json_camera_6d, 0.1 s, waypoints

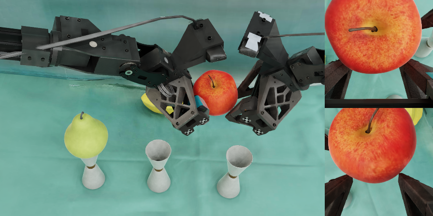R 127 -8 714, -60 27 75, 38 -73 57, 51. L 65 -2 725, 57 34 75, 34 73 -59, 50. Camera 715, 0 -63 -78
{"right": {"position": [0.127, -0.008, 0.714], "rotation": [-0.701, -0.629, -0.336, 0.382, -0.730, 0.567], "gripper": 0.051}, "left": {"position": [0.065, -0.002, 0.725], "rotation": [0.751, -0.588, -0.301, 0.337, 0.733, -0.591], "gripper": 0.050}}

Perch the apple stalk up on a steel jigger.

{"right": {"position": [0.155, 0.013, 0.710], "rotation": [-0.709, -0.635, -0.308, 0.391, -0.717, 0.577], "gripper": 0.050}, "left": {"position": [0.090, 0.000, 0.710], "rotation": [0.724, -0.612, -0.320, 0.350, 0.724, -0.594], "gripper": 0.050}}
